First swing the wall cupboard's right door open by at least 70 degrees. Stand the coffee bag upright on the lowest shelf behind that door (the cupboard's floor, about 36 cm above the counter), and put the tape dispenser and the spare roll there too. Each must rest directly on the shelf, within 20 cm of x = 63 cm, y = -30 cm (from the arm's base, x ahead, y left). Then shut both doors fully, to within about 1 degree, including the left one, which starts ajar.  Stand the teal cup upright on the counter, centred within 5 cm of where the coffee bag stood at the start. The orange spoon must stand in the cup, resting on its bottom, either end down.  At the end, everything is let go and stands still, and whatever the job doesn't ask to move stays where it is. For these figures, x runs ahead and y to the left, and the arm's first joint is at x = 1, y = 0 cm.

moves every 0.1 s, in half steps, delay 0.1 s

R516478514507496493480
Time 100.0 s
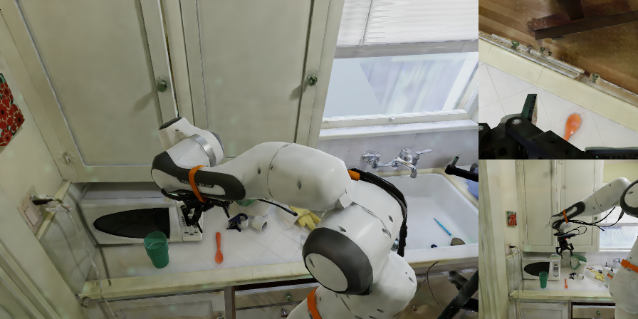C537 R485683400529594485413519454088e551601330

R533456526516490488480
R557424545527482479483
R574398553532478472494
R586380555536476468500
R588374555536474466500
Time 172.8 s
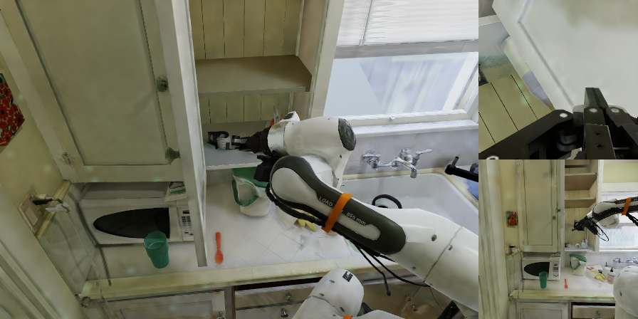C537 R493624423429546553430447452000e602630296

R497490425486500484500
R496488417484502482500
R498490435486504484500
R500490436486506482500
R500490434486508478500
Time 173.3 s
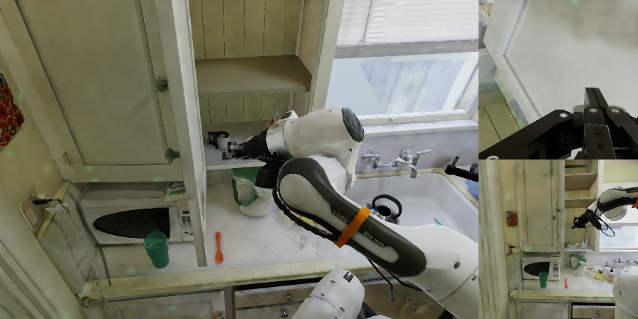C537 R492621406431556546428449453000e603635290

R499488425485508476500
R501488442488510480500
R501486440488512478500
R501486438487514474500
R501484428485514470500
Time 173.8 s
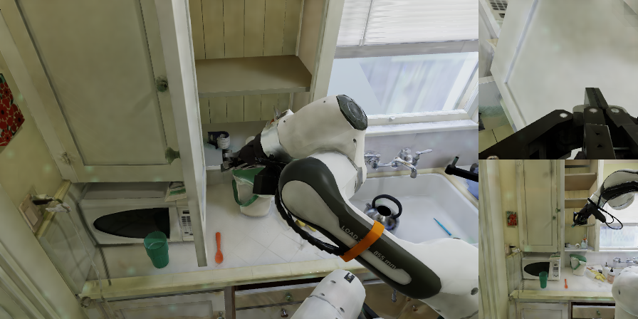C537 R492619390439568540421455458000e601636286

R498484445489514477500
R492482447491514475500
R488486446491516473500
R483484438490516469500
R481484453493516475500
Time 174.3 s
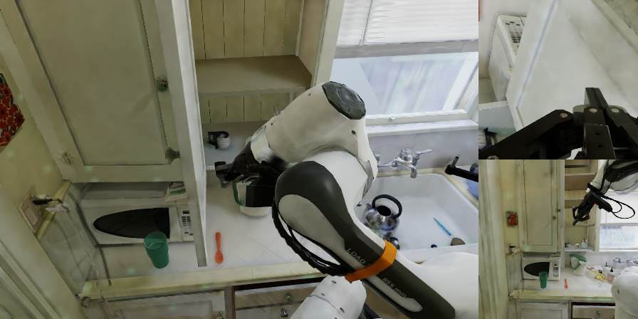C537 R492617373452579538414465463000e597635284

R473484455495518473500
R465488454497520471500
R458488443500520470500
R463488459501518476500
R447496470511522477500
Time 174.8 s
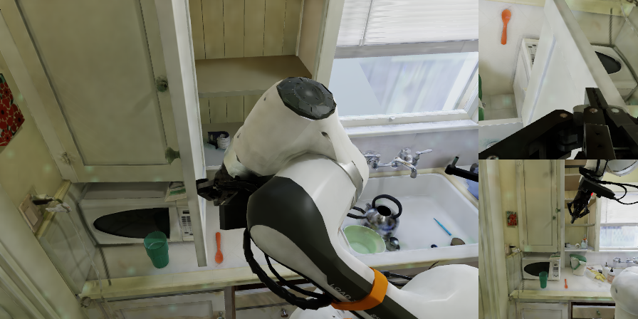C537 R489616360466586539407478470000e591631283

R434504480518524480500
R427510483520524480500
R417518500530524483500
R411522518536524488500
R420516529533520494500
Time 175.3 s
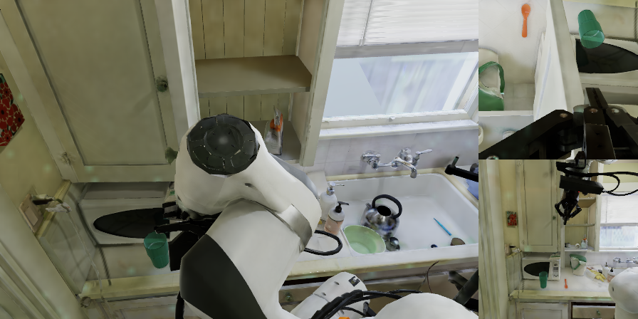C537 R478619352482584552403492478000e581629279

R418518545536518498500
R419520557540518501500
R424522559538516501500
R438520565532512502500
R454514567526508501500
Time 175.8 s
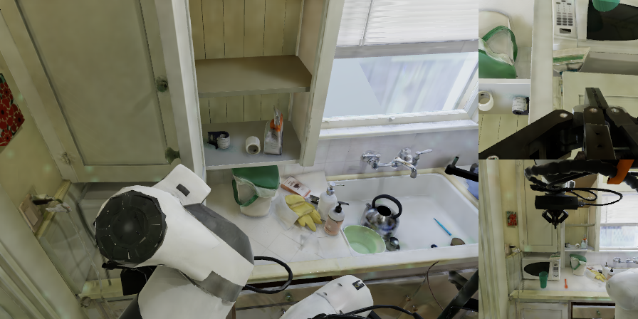C537 R466623357491571569401500488000e572631273

R466506564520506502500
R473502557518504504500
R474502547516504504500
R475502539514502504500
R478502536512502503500
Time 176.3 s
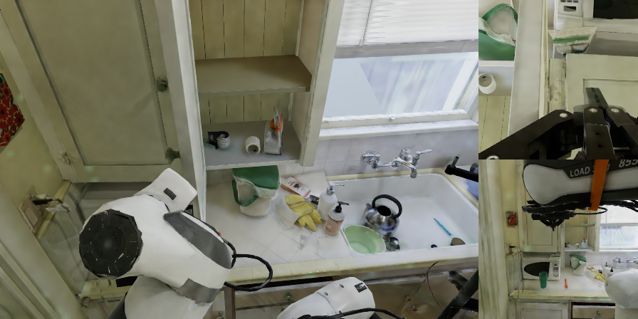C537 R463625365494565576400501492000e567631271

R482500534510502503500
R484498536508500503500
R484498536508500503500
R484496534508500503500
R484496530507500505500
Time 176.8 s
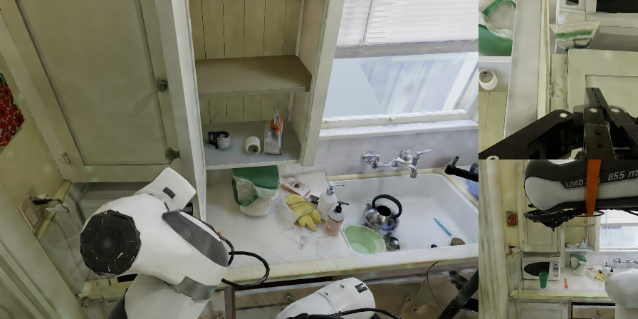C537 R462626368495564577400502493000e566632271

R483496524505498505500
R483496522505498505500
R484496520506498503500
R484496520506498503500
R488498517
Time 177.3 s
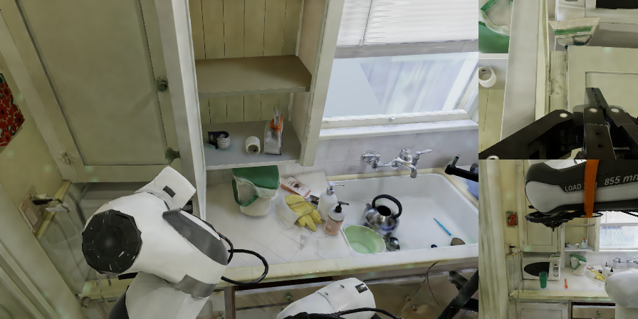C537 R462626370495562578400501492000e565631271

R491500511
R493500505
R496500502
hold
hold
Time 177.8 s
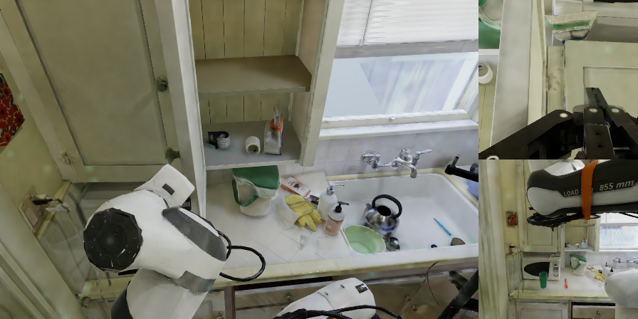C537 R461626372494561579400500492000e566631271

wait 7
R529498497
R559498497
R563500497
R585504498
R601508500
R615510502
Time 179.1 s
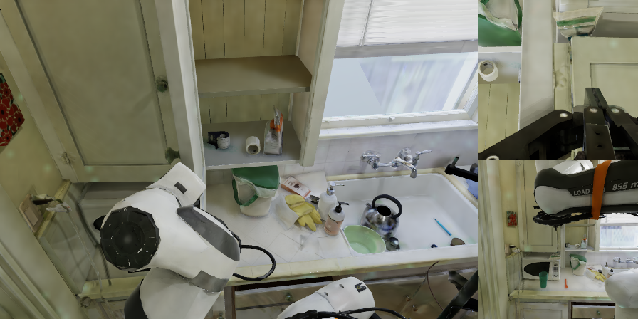C537 R467624373494560579400499493000e569633271

R599512500
R602514504
R606514509
R615516516
R597516512
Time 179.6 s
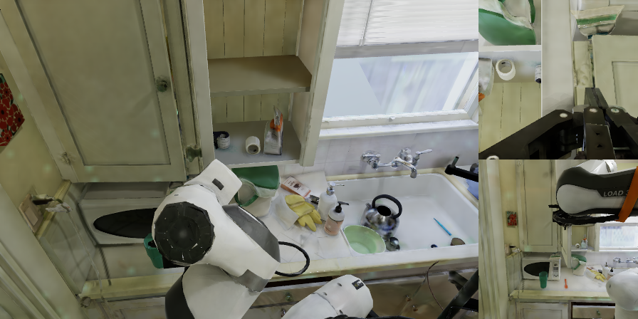C537 R481623374493560580400498493000e578639269

R597516516
R598518520
R608518525
R590518519497498496500
R590520525496498498500
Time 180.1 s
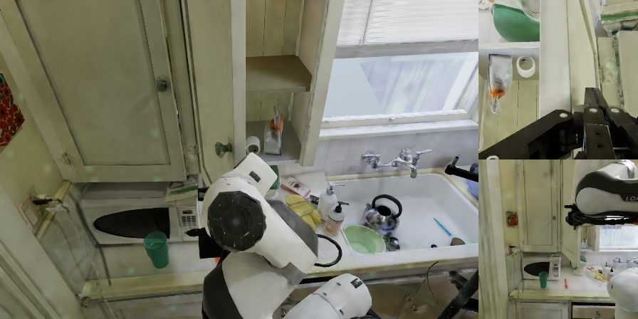C537 R497623379494560580400499494000e585646268

R589520529496496498500e551536510
R596520538495496495500e553534512
R579522532495494495500
R574522535494494497500
R574522539496494498500
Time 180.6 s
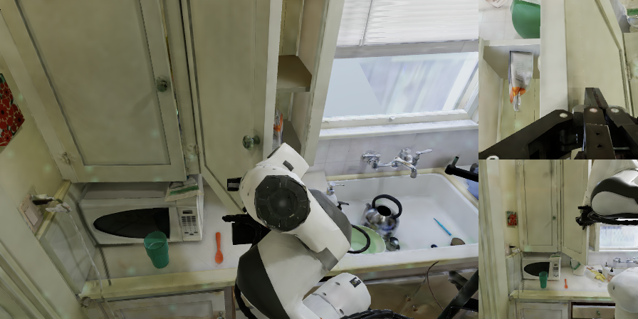C537 R511623386495560580400499495000e591650269

R581520548496494498500
R565520542498494498500
R563518548498492498500
R560518553498492498500e527512513
R565516564498494498500e525506513
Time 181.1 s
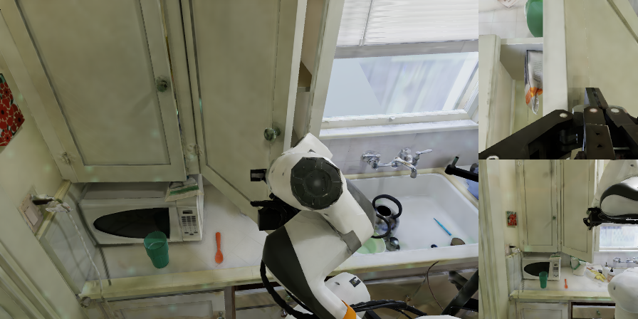C537 R524623394496561579400499495000e595652270

R552518553498494498500
R547518558498492498500
R545518564498492498500
R550516574498492498500
R539516563498492498500
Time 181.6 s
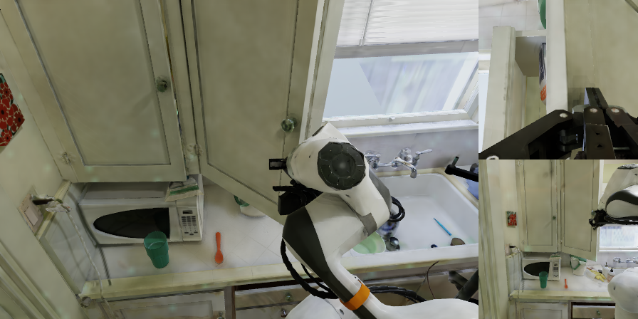C537 R535623404496561579400499495000e597651272

R538518571497494496500
R537516577497494496500
R542516586497494496500
R536514573497494496500
R535512577496496498500
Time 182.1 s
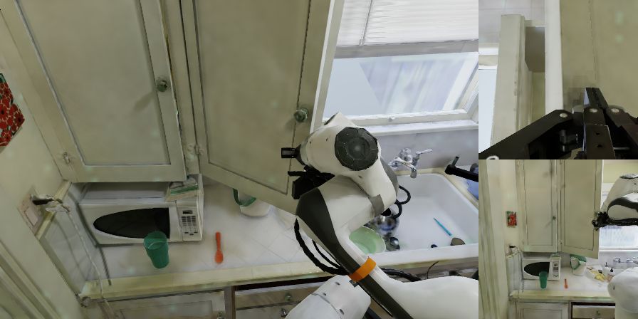C537 R544624417494560579400499494000e598646276

R532510582
R537508593
R529508580497496496500
R528510584497496496500
R526508590497496496500
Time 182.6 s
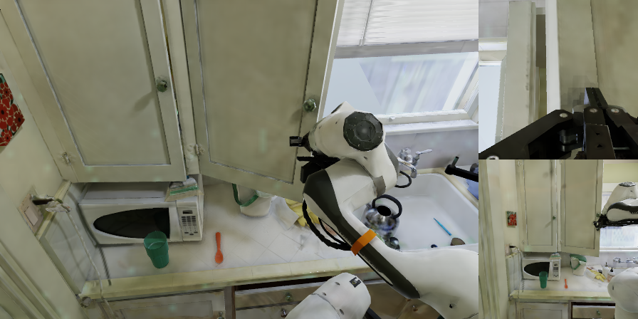C537 R550624430494560580400498494000e597639281

R527508598497496496500
R520508583497496496500
R516510586497494496500
R511508592497494496500
R512508602498494498500
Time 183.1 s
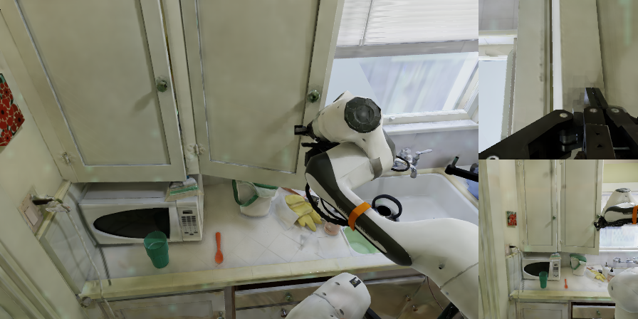C537 R555624444495560579400499495000e595630288

R506508585496494498500
R504508589496494498500
R499508591496494498500
R499508580498494498500
R497508578498494498500
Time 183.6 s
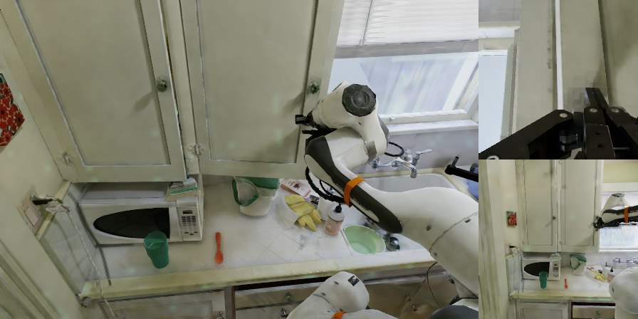C537 R558625459495561579400498495000e593621298

R496508570498494496500
R494508554498494496500e487472545
R494508548498494498500
R493508541498494498500
R492510533498494500500
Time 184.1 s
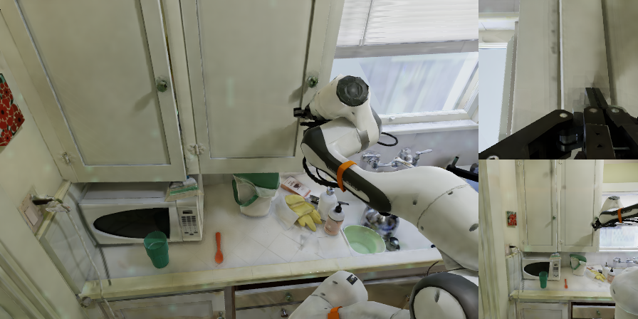C537 R558624467496561579400500495000e591616305

R491510529498494500500
R489510527498492502500
R489510525498492502500
R487512523498492502500
R487512521498492502500
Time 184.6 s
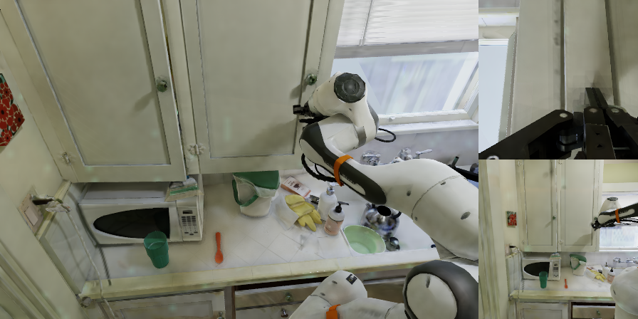C537 R559624471497561579400501495000e590615309

R488512519498492502500
R488512519498494502500
R488512519496494502500
R488512519496494502500
R488512519496492502500
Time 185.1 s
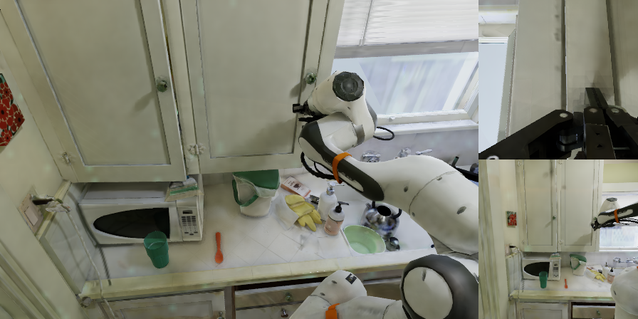C537 R559624473497560580400501496000e589614310

R486512516498492502500
R486512512498492504500
R487512509498492504500
R487512507498492504500
R487512507496492502500
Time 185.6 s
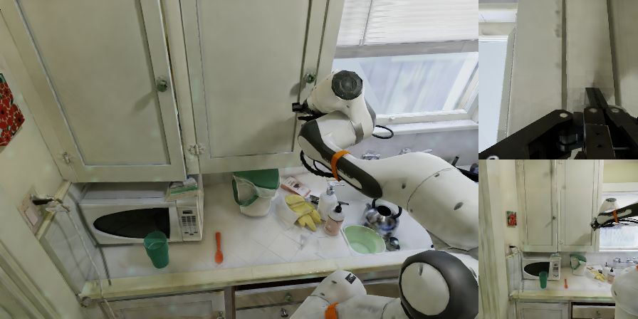C537 R559624474497560580400501495000e589613312

R487512507496492502500
R487512507498494504500
R491508505
R494506503
R496506503
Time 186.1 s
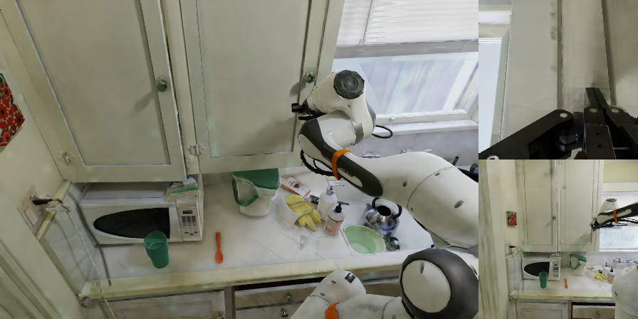C537 R558625475494561579400500493000e590613312

R496506503
R496504503
R496504503
R496504503
R496504503
R496504503
R496504503
R496504503
R473506487
R451506472
R424506463500498500500
R411502453
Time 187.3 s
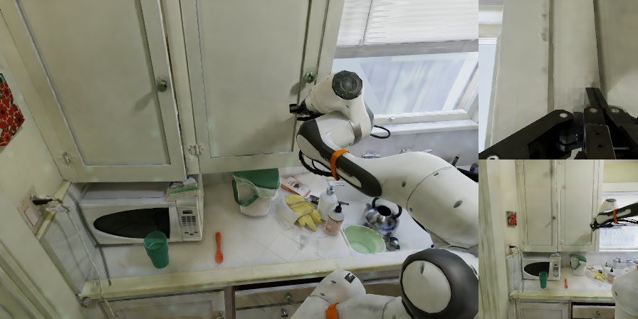C537 R554625474493561579400500491000e590613312

R409500449500500500500
R439502456
R445504457
R445506457498506500500
R433506454498506500500
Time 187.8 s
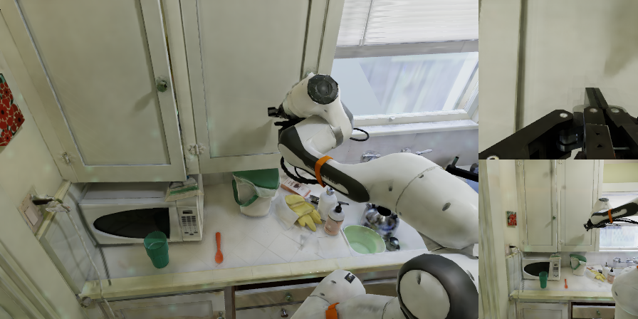C537 R536625469489561579401499487000e587612312

R447506457498508498500
R446506459496508498500
R446506459496508498500
R438506458496508498500
R452506462496508498500
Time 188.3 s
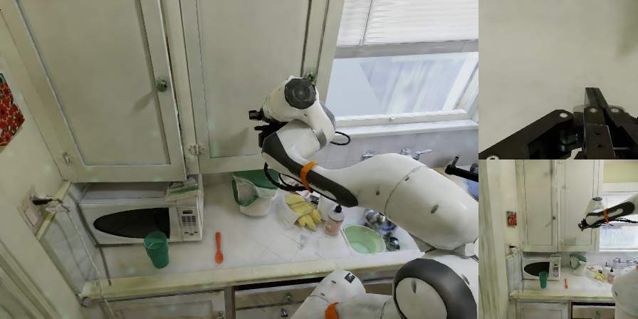C537 R521625464487560579401499484000e585611312

R448508464496508498500
R444508463496508498500
R434506460496508498500
R448506464496508498500
R444504465496508498500
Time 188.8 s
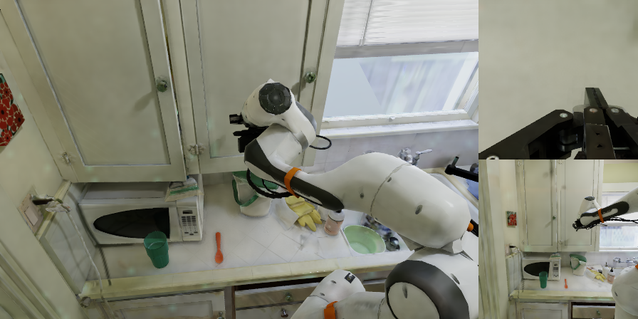C537 R505626458486561578402499483000e581609312

R442500465498506498500
R434498464498506498500
R447498470498506498500
R445498471496506498500
R441496473496504498500
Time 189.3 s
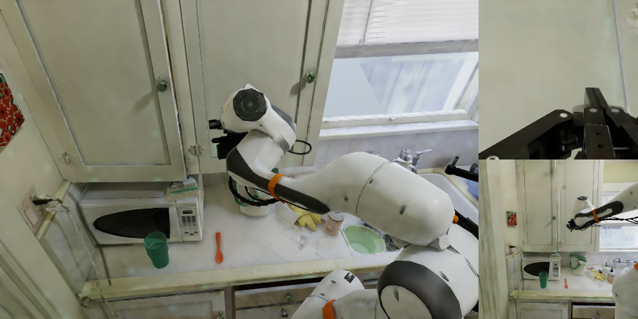C537 R490626453483561578402499480000e577607314

R431496472498504498500
R445496475e468490502
R442496477498506498500
R440496481498506498500
R432494482498506498500
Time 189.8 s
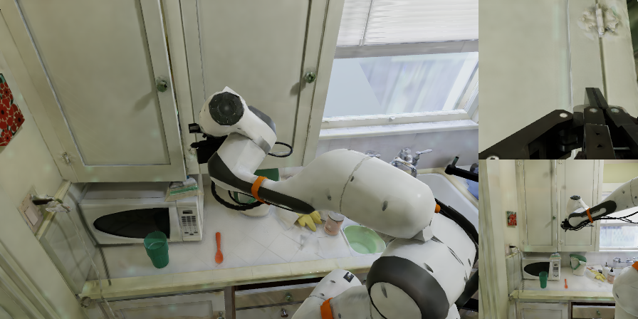C537 R477627449480561577403499476000e573606317

R447494486498508496500
R443496487498508496500
R437494488498510498500
R429494490498510498500
R445494491498510498500
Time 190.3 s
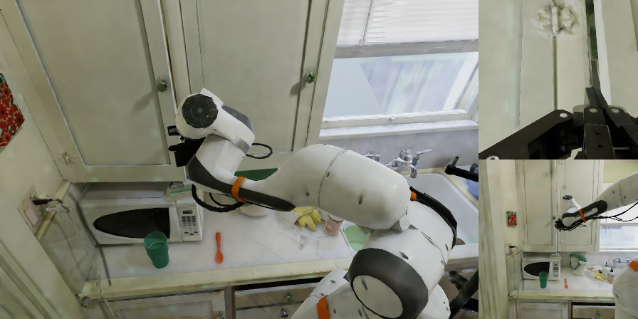C537 R462627446478561576404499473000e566603321

R441492501498510496500
R439492507498510496500
R449490508500510496500
R463490522500510496500
R480490536500510496500
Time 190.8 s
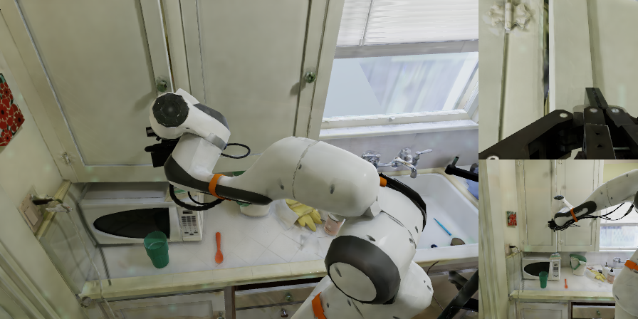C537 R446627446477562575404499472000e557602328

R498488548502512496500
R510488556502512496500
R517488558502512496500
R521486557502510496500
R521486545504508497500
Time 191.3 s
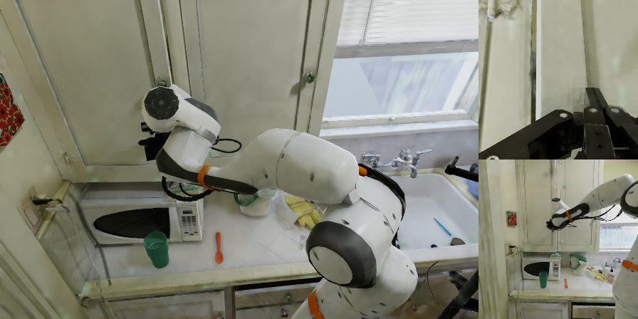C537 R444628454479563575403498474000e551601333

R518486538504506497500
R518486534504506497500
R516486532504504497500
R515486530504504498500
R515486526504504498500
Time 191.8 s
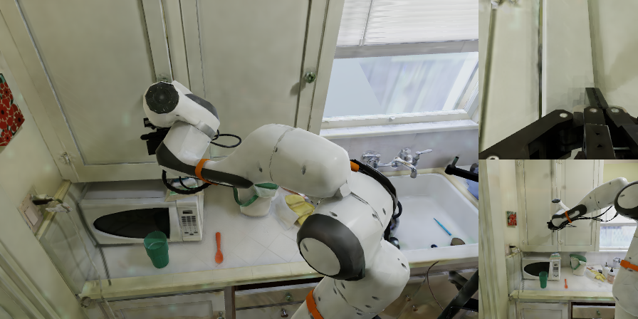C537 R444628459480563575403499475000e549602336

R514486522
R514486520
R514486518
R514486518
R514486518
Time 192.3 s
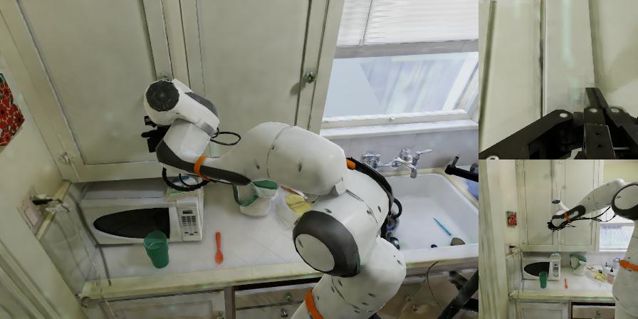C537 R444628462480562576403499475000e548602337

R514486516
R514486514
R515488510
R515488508
R515488508
